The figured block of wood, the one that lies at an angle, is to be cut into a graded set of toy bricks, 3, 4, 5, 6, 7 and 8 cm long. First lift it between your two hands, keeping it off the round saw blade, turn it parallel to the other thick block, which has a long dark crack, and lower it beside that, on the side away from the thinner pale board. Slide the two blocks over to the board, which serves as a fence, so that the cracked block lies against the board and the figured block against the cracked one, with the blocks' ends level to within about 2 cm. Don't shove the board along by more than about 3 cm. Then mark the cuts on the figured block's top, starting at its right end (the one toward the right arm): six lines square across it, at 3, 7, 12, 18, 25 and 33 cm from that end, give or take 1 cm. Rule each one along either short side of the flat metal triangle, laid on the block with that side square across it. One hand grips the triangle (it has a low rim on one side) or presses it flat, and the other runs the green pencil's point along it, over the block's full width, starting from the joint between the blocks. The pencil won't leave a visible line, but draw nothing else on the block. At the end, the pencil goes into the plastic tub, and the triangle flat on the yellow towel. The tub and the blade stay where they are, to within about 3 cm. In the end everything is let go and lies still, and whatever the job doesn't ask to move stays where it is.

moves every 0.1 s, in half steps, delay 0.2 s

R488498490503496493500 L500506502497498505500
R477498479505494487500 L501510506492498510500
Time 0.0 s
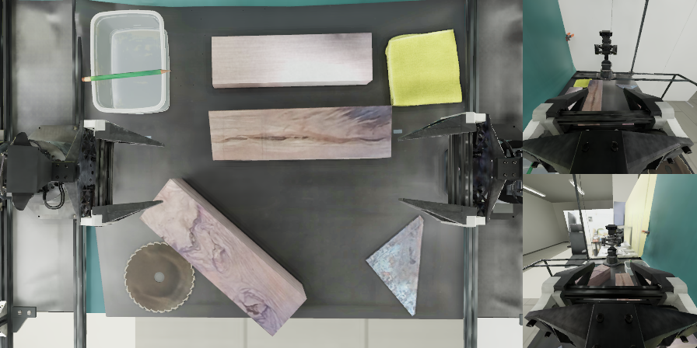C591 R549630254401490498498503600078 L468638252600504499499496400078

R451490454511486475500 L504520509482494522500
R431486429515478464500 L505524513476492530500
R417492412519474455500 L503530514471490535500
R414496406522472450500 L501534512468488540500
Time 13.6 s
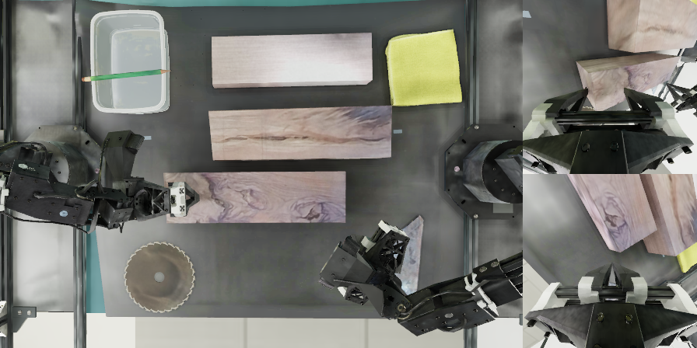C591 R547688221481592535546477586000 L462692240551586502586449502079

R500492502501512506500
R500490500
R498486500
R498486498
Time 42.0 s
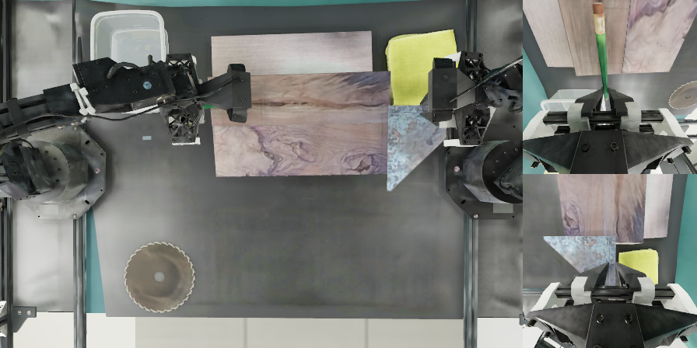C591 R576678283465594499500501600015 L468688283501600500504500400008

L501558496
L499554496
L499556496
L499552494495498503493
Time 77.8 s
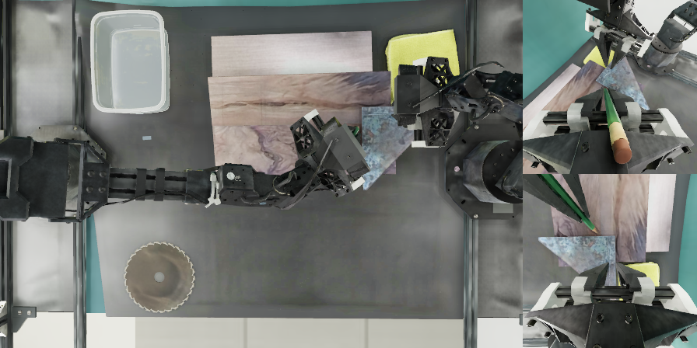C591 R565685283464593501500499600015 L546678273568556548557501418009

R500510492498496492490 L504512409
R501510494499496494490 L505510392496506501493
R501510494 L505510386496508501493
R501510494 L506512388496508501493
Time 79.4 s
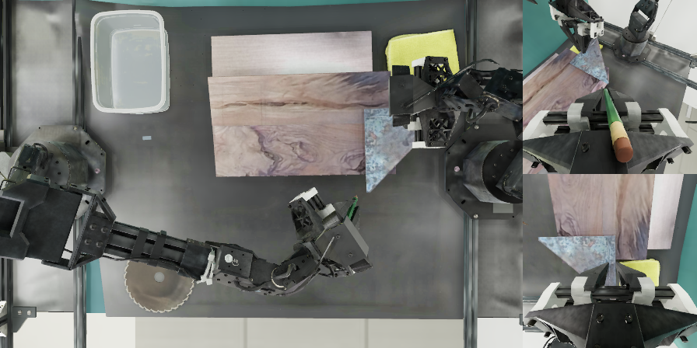C591 R566683282471596500499500600015 L544671240567557547556501417009

R442488498 L439472595
R444490498 L466480614
R449492499 L484486614
R461498500 L498494593
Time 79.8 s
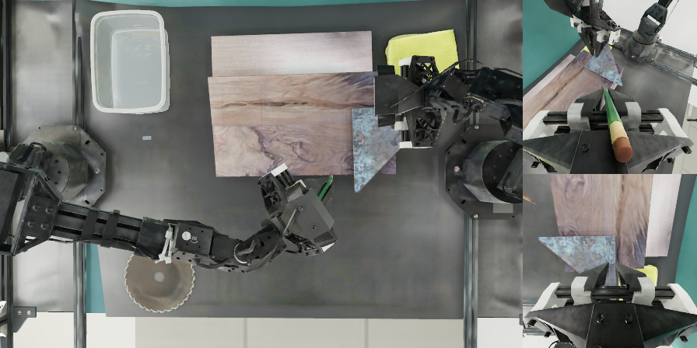C591 R559682282470596500499500600015 L532667252568557546556501417009

R469504501 L505498577
R480506500 L510512547
R485506499 L514520526
R491510498 L512534510
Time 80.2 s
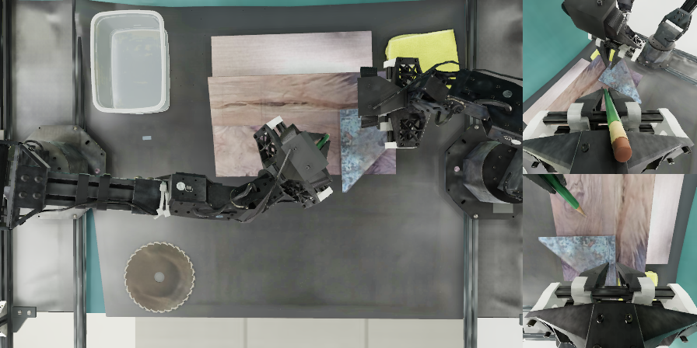C591 R554685282470596500498500600015 L531669270568556547557500418009

R495516497 L510542500
R497514495 L506534501
R497512497 L506526499
R499512494 L502526500500502502493
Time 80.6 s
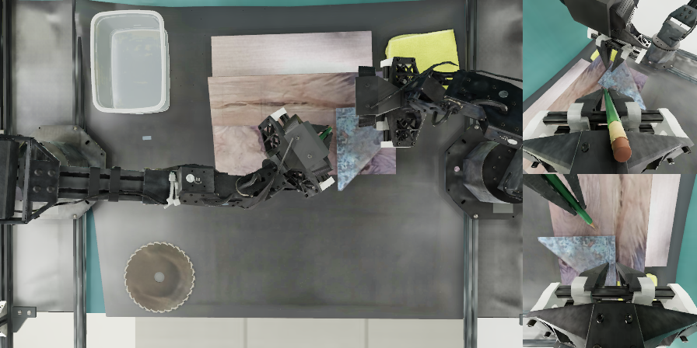C591 R552685283468595501499499600015 L533674273569555547557499418009

R501510494 L500530498
R501512494 L498524498499500504493
R501512494 L498522498
R503512493 L496522499
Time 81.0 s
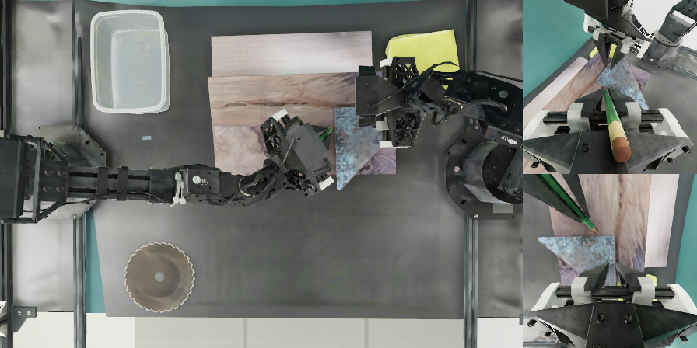C591 R552685283467594501499498600015 L534678273569555546556500417009

R501510494 L498524498
R501512494 L496522499
R501510494 L498522498
R501512494 L496524499
R503512493 L496522499
R501512496 L496524499
R501512494 L496522499
R501512494 L496524499
R501512494 L496524499
R503512495 L496522499
R503512493 L496522499
R501512494 L496522499
R501512494 L501522487
R501512494 L509518475
R501512494 L509518459
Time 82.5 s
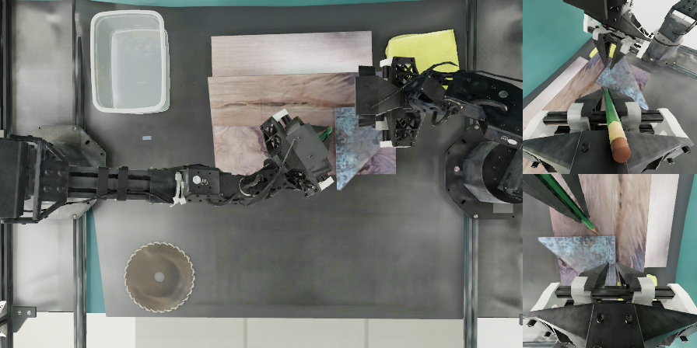C591 R552685283467594501499498600015 L534678273569555546556500417009

R501510496 L508514445
R501512494 L505512429
R501510494 L505510411497504503493
R503512493 L506510396497508503493
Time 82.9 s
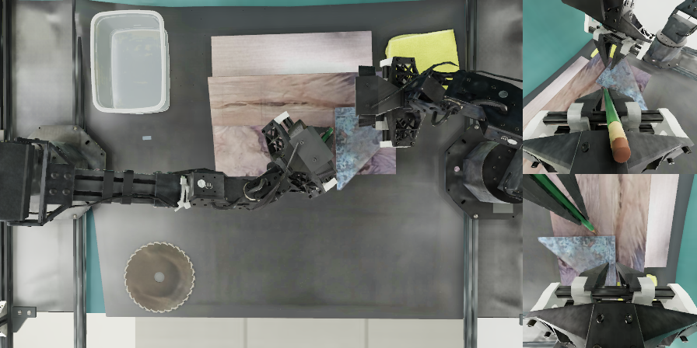C591 R552685283467594501499498600015 L534678272567556549559501419009

R501512494 L505512394498508502493
R501510494 L507512400498508500493
R501510494 L505512401496506501493
R501510494 L503512401496506501493
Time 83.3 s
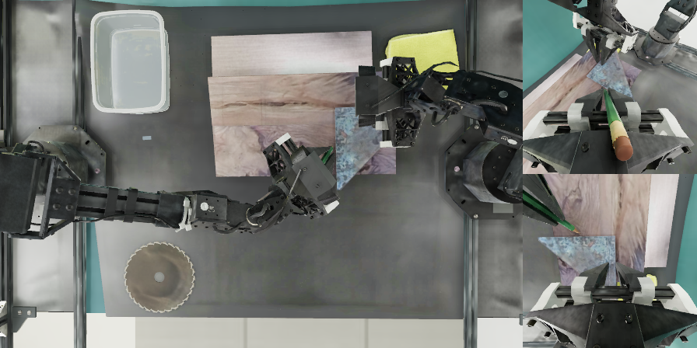C591 R552685283467594501499498600015 L535677262566556550559502419008

R503512493 L502514397494506501493
R501510494 L502512399494506501493
R501512494 L502512399496506501494
R501496494 L498488410496508499494
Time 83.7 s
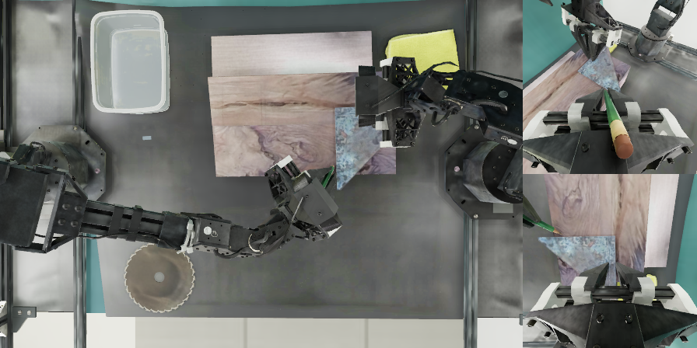C591 R552685283467594501499498600015 L536677253566556550559502419008

R503482493 L497464421495508497494
R499472494 L479430449497506495494
R495462495 L458406479499502494494
R474466495 L431414511498502492494
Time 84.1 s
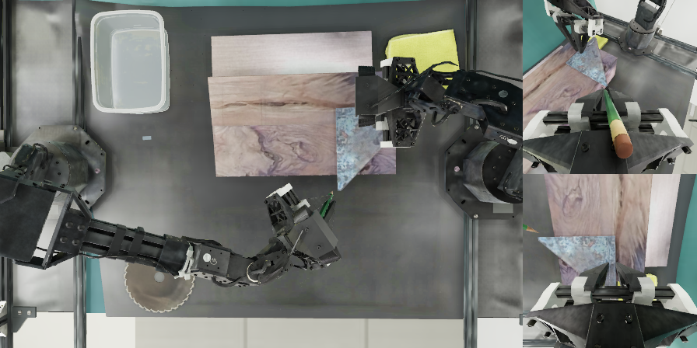C591 R553685283469595500499499600015 L535677241567558547557502418008

R456470497503500505490 L408444531497502495494
R442480497 L415470562
R436484496 L431482585
R436486498 L460490607
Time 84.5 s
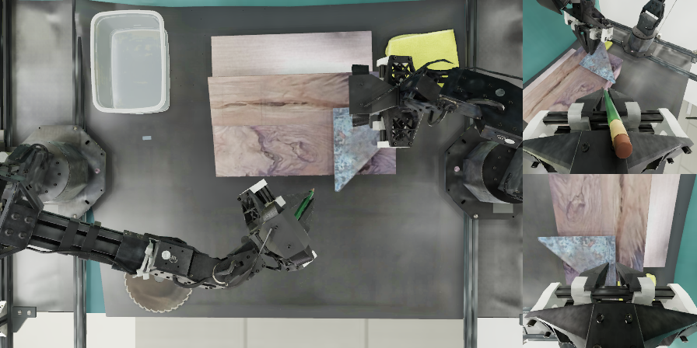C591 R550682282471596500499500600015 L523667244568557547556501417008

R440488499503498505490 L484496612
R454494498503498505490 L499504597
R465500498501498506490 L505508577
R477504499 L509518549
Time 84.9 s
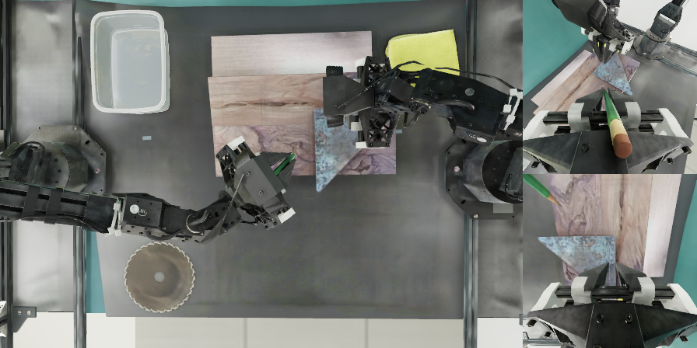C591 R541683282471596500499499600015 L516667262568557547557499418008

R485506497 L512526528
R489510498 L512538510
R493516497 L509546502
R497514495 L506536501
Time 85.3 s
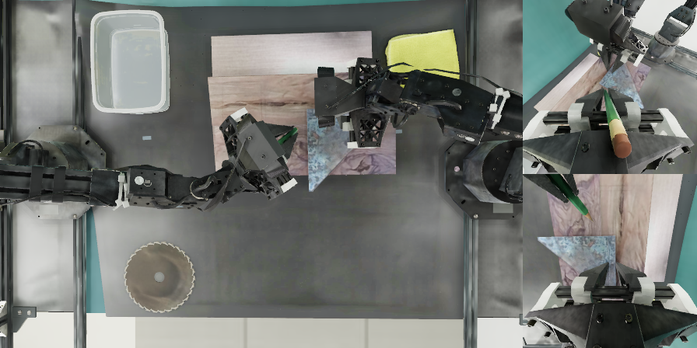C591 R538685283469595500499499600015 L518670272569556547557498418008

R499512494 L504528501
R503512493 L502528500
R501510494 L500534500501500504494
R501512494 L498528500
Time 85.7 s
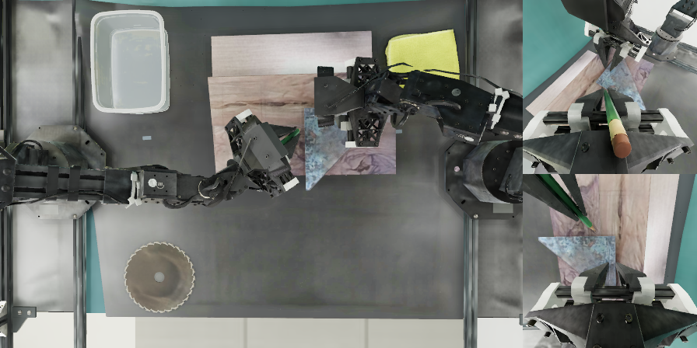C591 R537685283467595501499498600015 L519676272569556546556499417008

R503512493 L496526499
R503512493 L495526497
R503512495 L493526497499500506494
R503512493 L494526499499498506494
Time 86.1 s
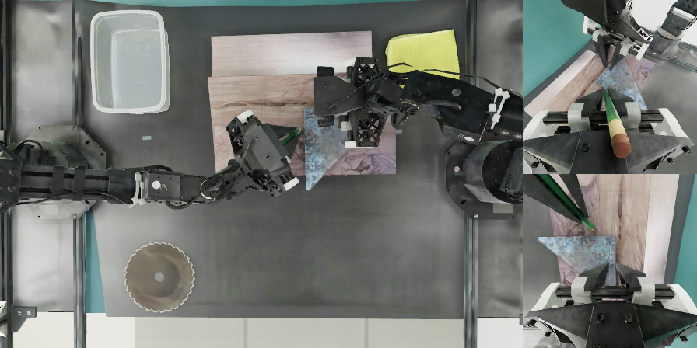C591 R537685283467595501499498600015 L519677272570555546556499417008

R503512493 L493526497499498506494
R503512493 L494524499499500506494
R503512493 L495524497499500506494
R503512493 L493524497499498506494
R501510494 L496524499497498507494
R503512493 L495524497497498507494
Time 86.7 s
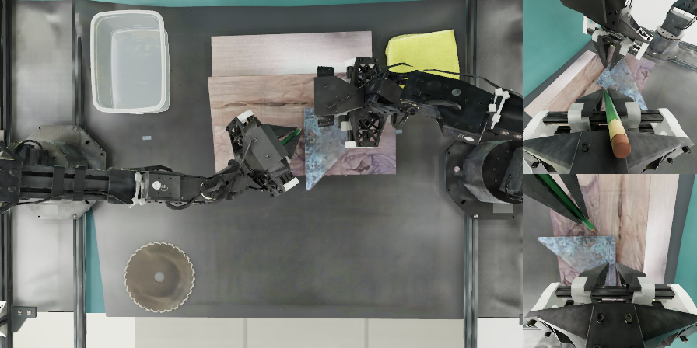C591 R537685283467595501499498600015 L519677272570555546556499417008

R503512493 L493524497
R503512495 L493526497
R503512493 L494524499
R503512493 L493526497
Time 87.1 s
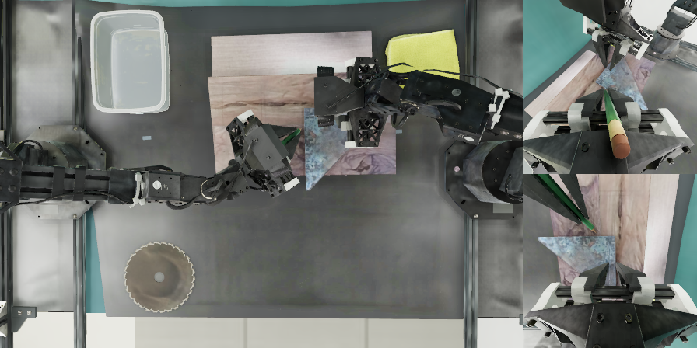C591 R537685283467595501499498600015 L519677272569555546556500417008

R503512493 L496524499
R501510494 L494522499
R503512493 L495524497
R503512493 L494524499
R503512493 L493524497
R503512493 L493526497
R503512493 L499522486
R503512493 L505518474499500504494
R503512493 L505518460
R503512493 L504514444
R503512493 L504512427
R503510493 L505510411497506503494
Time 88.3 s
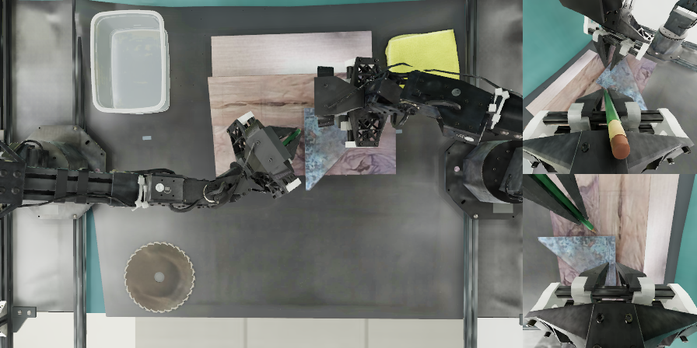C591 R537685283467594501499498600015 L519677272568555549558501419008

R503512493 L504512407497506503494
R503512493 L505514411497506503494
R503512493 L503512413497506503494
R503512495 L503514413497506503494
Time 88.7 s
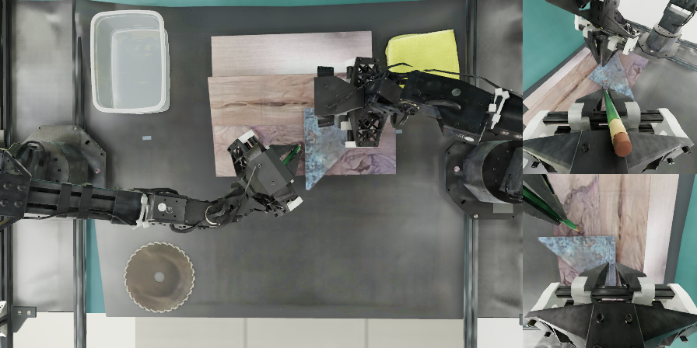C591 R537685283467594501499498600015 L520677263567555550559502419007

R503512493 L502514409496506501494
R503512495 L502514407496506501494
R503512493 L500516408497506503494
R503512493 L502514405496508501494
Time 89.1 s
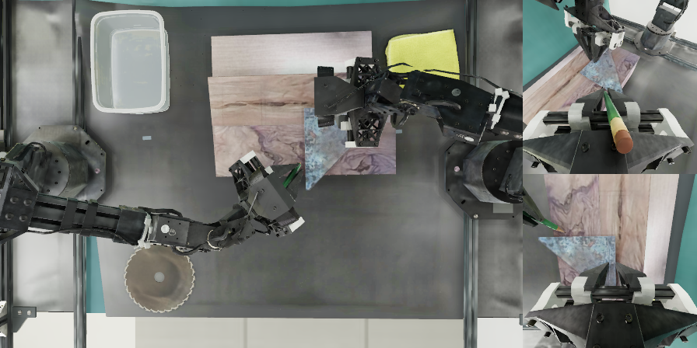C591 R537685283467594501499498600015 L520677255567555550559502419007

R503496493 L500492416496508499494
R503480495 L497472429495508497494
R501468494 L477436460497504497495
R493456495 L454416486
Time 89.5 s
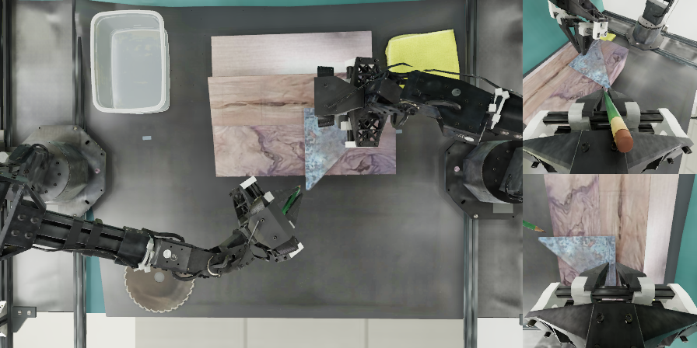C591 R537685283468595501499499600015 L520678243567557547557501418007

R470460496 L423426511497500495495
R452468496503500505490 L397460527
R435480494 L406482558
R427482494 L424490582
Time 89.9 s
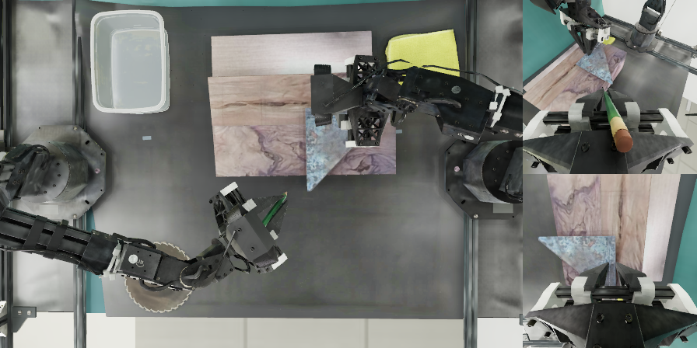C591 R536683283471596500499500600015 L511668243568557547557500418007

R427482494501500506490 L457500602
R435484494501500506490 L482502611
R452490494501498506490 L498510595
R464496496501498506490 L507514576
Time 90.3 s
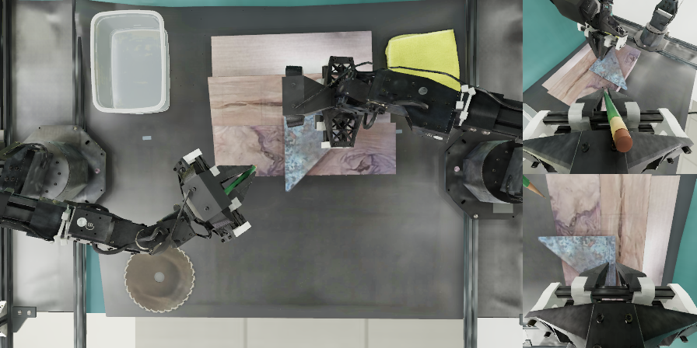C591 R526683282471596500499499600015 L499666257568557546556499417007

R477500497503500505490 L511524549
R483502496504500507490 L513534530
R489508494501498506490 L513540511
R493516495 L511542506
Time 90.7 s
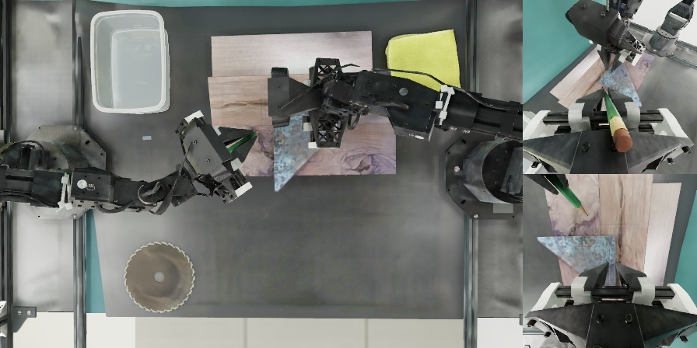C591 R521685282471596501499499600015 L500669271569556546557498418007

R498516492 L506538501
R501512494 L504532499
R503512493 L502532500
R503512493 L500534500
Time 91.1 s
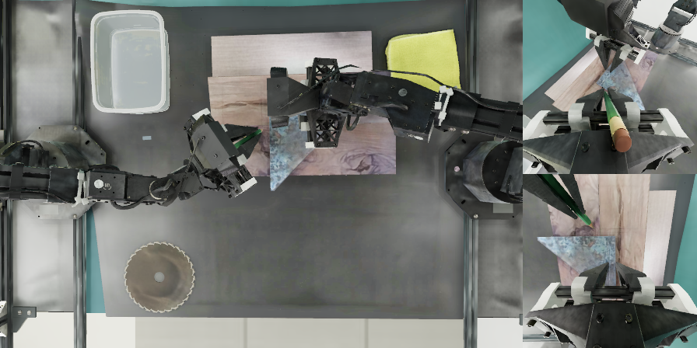C591 R520685283468595501499498600015 L501674272569556546556498417007

R501512494 L498528500501500504495
R503512493 L493528497501500506495
R502512491 L494526499499500506495
R503512493 L494526499499500506495
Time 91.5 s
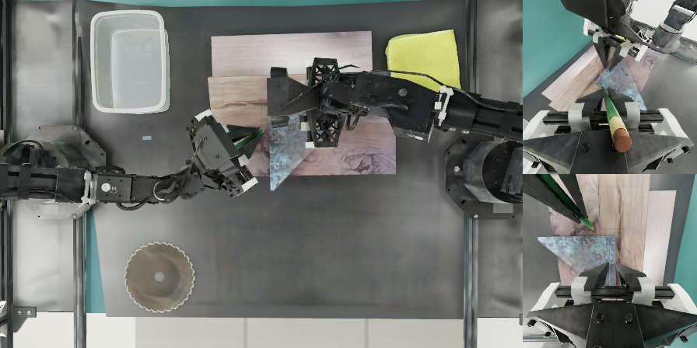C591 R520685283468595501499498600015 L502676272570555546556498417007

R503512493 L494524499499498506495
R503512493 L494524499499498506495
R503510493 L494526499499500506495
R501510494 L494524499499500506495
R503512493 L494526499499498506495
R503512493 L494524499499498506495
R503512493 L494524499497498507495
R503512493 L494524499499498506495
R503512493 L494524499499498506495
R503512493 L494526499497498507495
R502512491 L492526500497498507495
R501510494 L494526499497498507495
R503512493 L492526500497498507495
R503512493 L494524499499498506495
R503512493 L494526499499498506495
R503512493 L494524499497498507495
R503512493 L492526500497498507495
R503512493 L494524499497498507495
R503512493 L499522504497500507495
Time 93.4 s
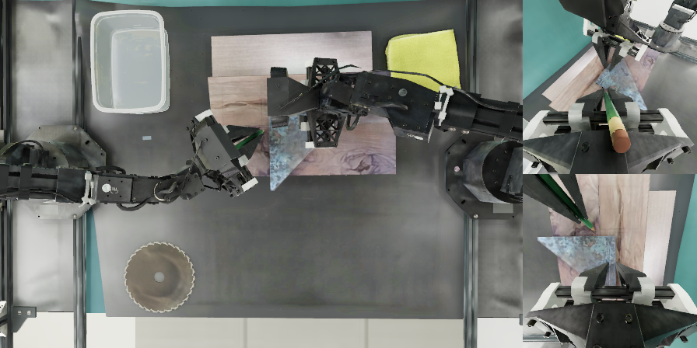C591 R520685283468595501499498600015 L502676272570554546555499417007

R503512493 L505516511499500506495
R503512493 L506520509
R502512491 L507520503
R502510491 L504520489
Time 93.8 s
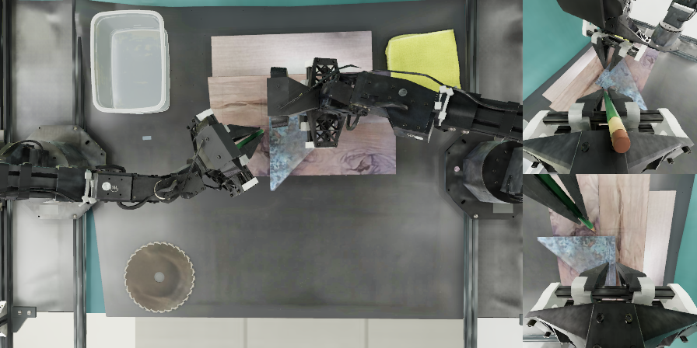C591 R520685283468595501499498600015 L502676272570555545554500416007

R502512491 L501518475
R502512491 L500518455
R503512493 L501516440
R503512493 L502516426
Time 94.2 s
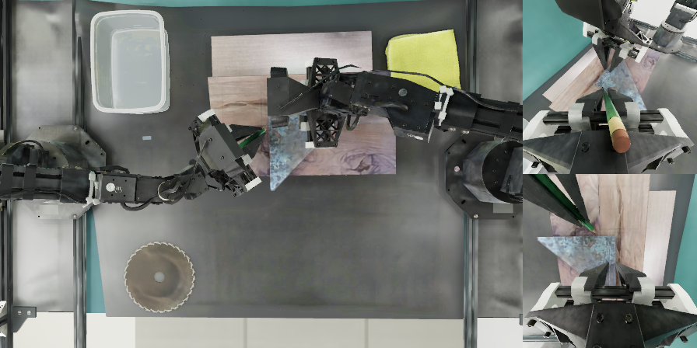C591 R520685283468595501499498600015 L503676272569555548557500418007

R503512493 L502514418497504505495
R503512493 L502514418497504503495
R502512491 L504514417497506503495
R503512493 L503514421497506503495
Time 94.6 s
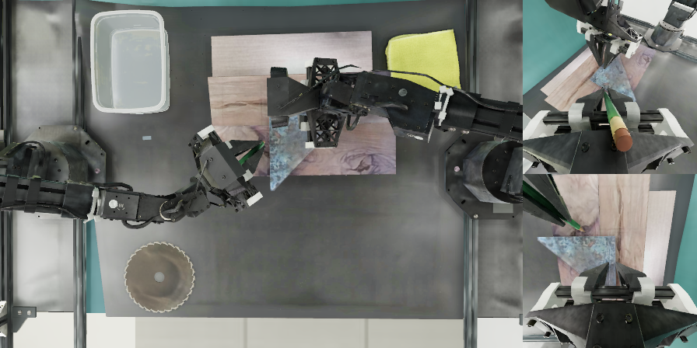C591 R520685283468595501499498600015 L503676265568555549558501419006

R503510493 L503516420497506503495
R503512493 L502516418497506503495
R503512493 L502516416497506503495
R502512491 L501516414497506503495
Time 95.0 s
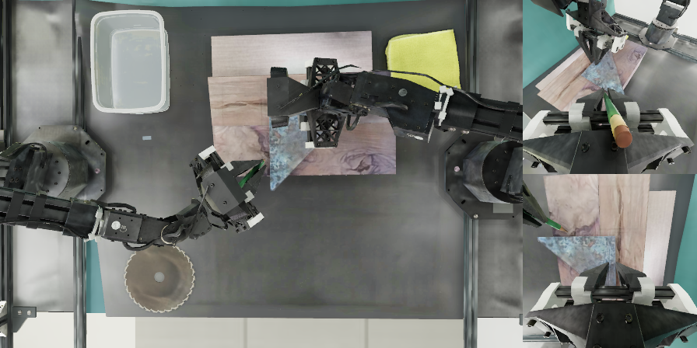C591 R520685283468595501499498600015 L504676257568555549558502419006

R503512493 L499516414497506503495
R503492493 L498498427496506501496
R503476493 L496478437496506499496
R498466492 L474446473
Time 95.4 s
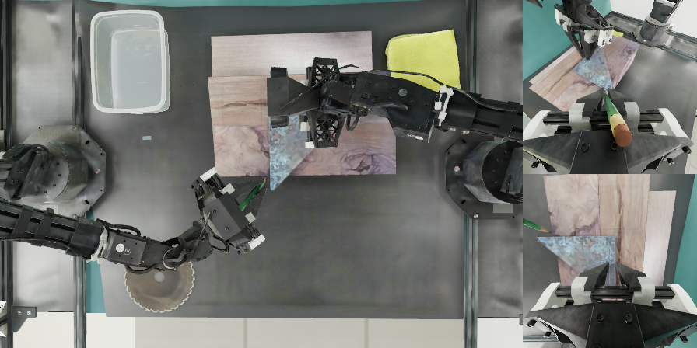C591 R520685283468595501499498600015 L504677246568556548557501418006

R494454493 L446428496
R466454495 L410442512
R446464496503500505490 L386468523
R427472494503500505490 L396490556
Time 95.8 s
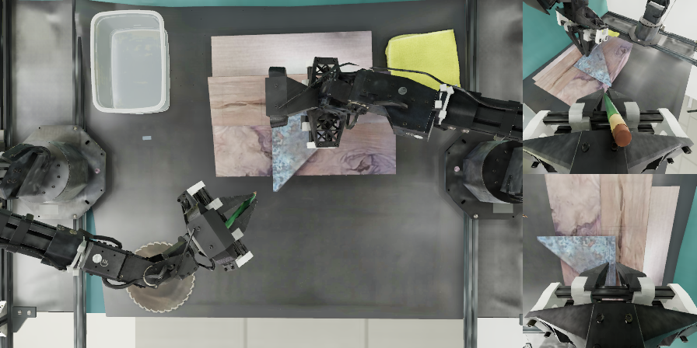C591 R520683282472596500499500600015 L497669242568556547557500417006

R416474492501500506490 L415500580
R418476492502498508490 L452508599
R427478494502498508490 L482510604
R445486494502500508490 L500516594
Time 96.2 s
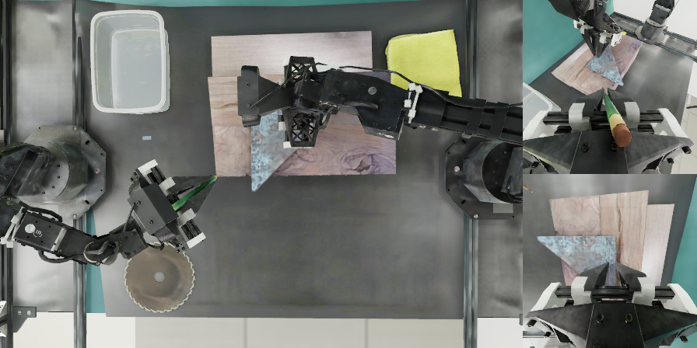C591 R509683282472596500499499600015 L481666252569556545556499417006

R460490495502500508490 L507520578
R474496493502500508490 L511528551
R482500494502498508490 L513530530
R489508494 L513536511
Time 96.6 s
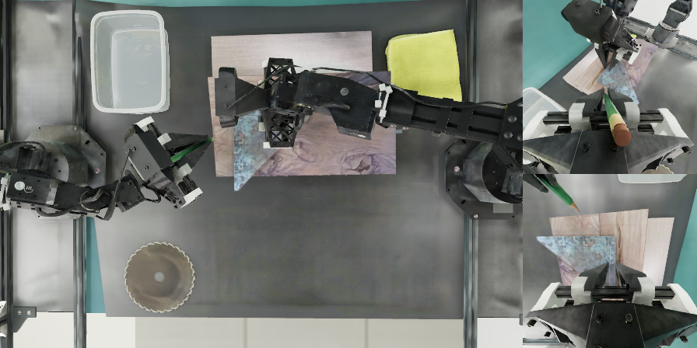C591 R502685282472596500499499600015 L480668269569555546557498418006

R492518492 L511538504
R500500500500500500490 L500500500500500500496
R500500500 L500500500
R503502497
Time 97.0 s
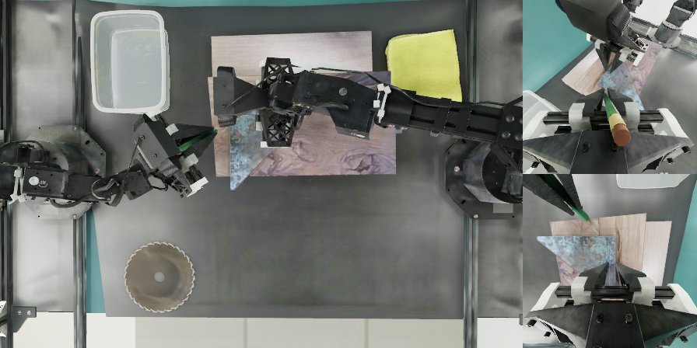C591 R500685283469595501500499600015 L482672272570555546556498417006

R501502496 L504506499
R504502499 L504506499
R503502497 L503506497
R503502497 L502504500
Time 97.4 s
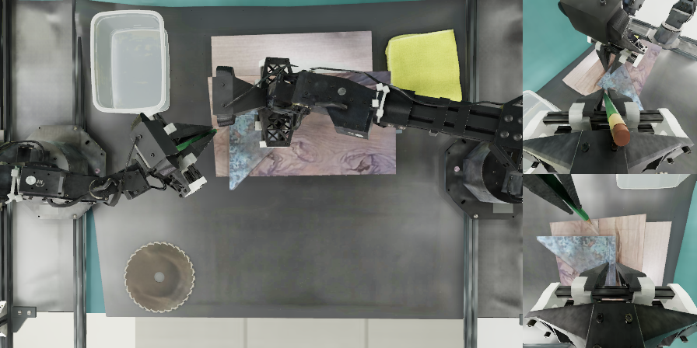C591 R500685283469595501500499600015 L481671272570554546556498417006

R503504497 L502504500
R503502497 L502504500
R503504497 L508516507501502504496
R504508499 L511528512501502506496
R503512497 L509532512
R503514497 L506528507
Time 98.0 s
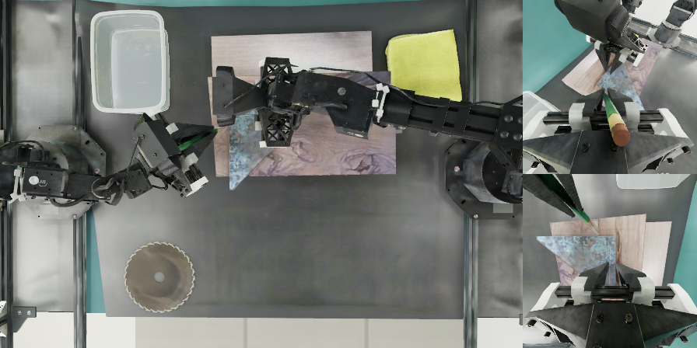C591 R500685283469595501500499600015 L482673273570555546556498417006

R502510500 L502530498
R502510498 L499532496501502506496
R502510498 L495532495502502508496
R503510497 L493532495500500508496
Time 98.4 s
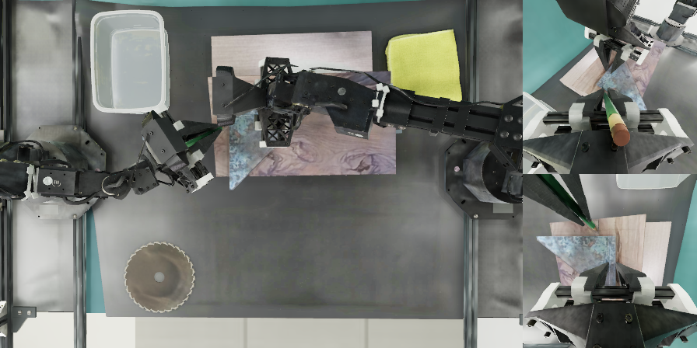C591 R500685283469595501500499600015 L483676274570555546556499417006

R502510498 L490530494500500508496
R503510497 L491528496498500509496
R502510498 L491528496498500509496
R502510498 L491528496497498507496
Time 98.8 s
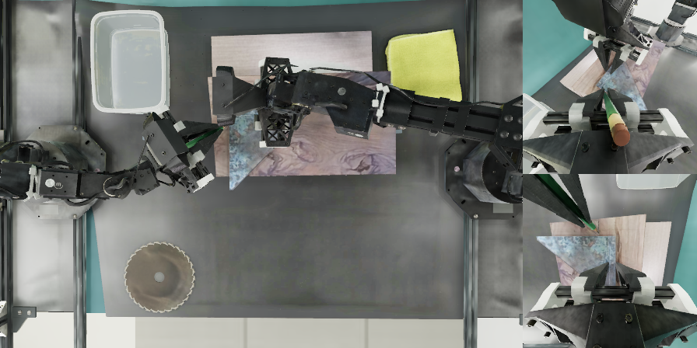C591 R500685283469595501500499600015 L484676274571554546555500417006

R503510497 L491528496497498507496
R503510497 L491528498498500509496
R502510500 L493528495498500509496
R502510498 L491526496498500509496
R502510500 L491526496498500509496
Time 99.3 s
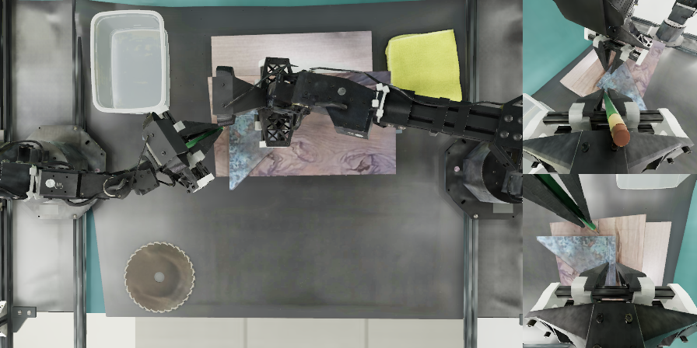C591 R500685283469595501500499600015 L484676274570554546555500417006

R502510500 L491528496498500509496
R503510497 L491528496497498507496
R503510497 L491528496497498507496
R503510497 L491528496498498509496
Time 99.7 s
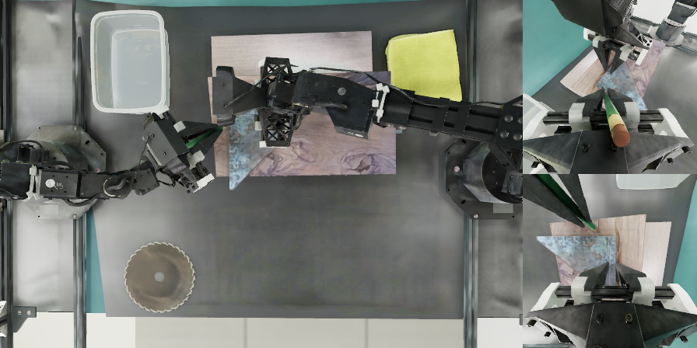C591 R500685283469595501500499600015 L484676274571554546555500416006

R503510497 L491528496498500509496
R502508498 L491528496498500509496
R503510497 L491528496497500507496
R503510497 L494510493497500507496
R503510497 L498494490497500505496
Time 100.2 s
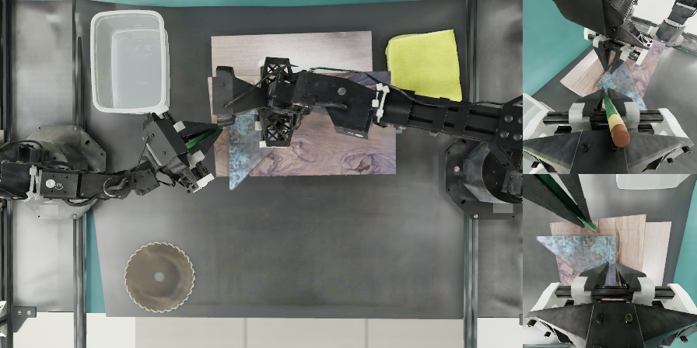C591 R500685283469595501500499600015 L484676274571553547555500417006

R504510499 L497500488
R502510498 L499506488
R503510497 L499518488
R502510498 L499530488
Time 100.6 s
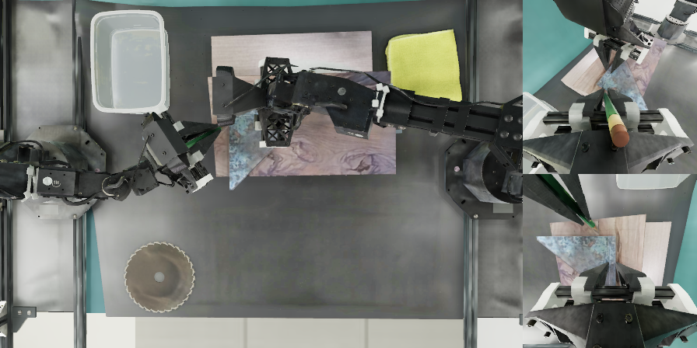C591 R500685283469595501500499600015 L483676274569555546556500417006

R503510497 L498536490499502504496
R502510498 L494538491500502508496
R502510498 L492536492500502510496
R502508500 L492534492498502511496
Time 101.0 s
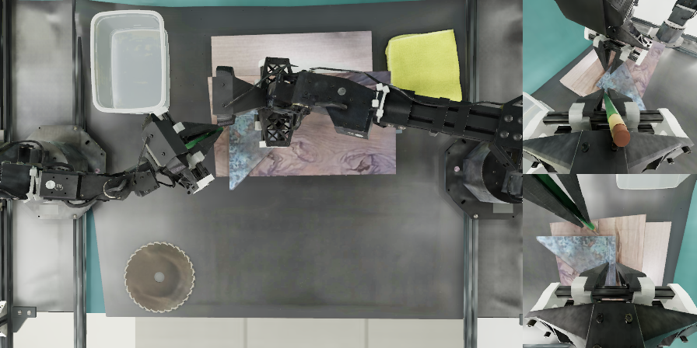C591 R500685283469595501500499600015 L484676273570553547556499417006

R503510497 L492534492498502509496
R503510497 L492534493498500509496
R503510497 L492534492496500509496
R503510497 L492534492496500511496
